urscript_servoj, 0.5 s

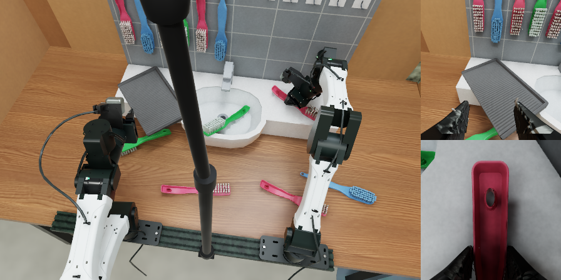R joints -4 133 120 -65 -26 -61, 504 -220 114, 23 42 -88, 86 -51 -2, 26. L joints 6 28 34 -21 0 -1, 257 276 284, 96 10 -25, 10 -99 1, 45. Camera -210 -34 981, 51 7 -86, 13 -99 0
servoj([-0.0708, 2.3248, 2.0955, -1.1306, -0.4508, -1.0615]) # right
rq_move(187) # right
servoj([0.1063, 0.4866, 0.5937, -0.3614, -0.0016, -0.0110]) # left
rq_move(136) # left

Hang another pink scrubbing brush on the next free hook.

servoj([-0.0982, 2.2343, 2.0924, -1.1723, -0.4824, -1.0568]) # right
rq_move(199) # right
rq_move(135) # left
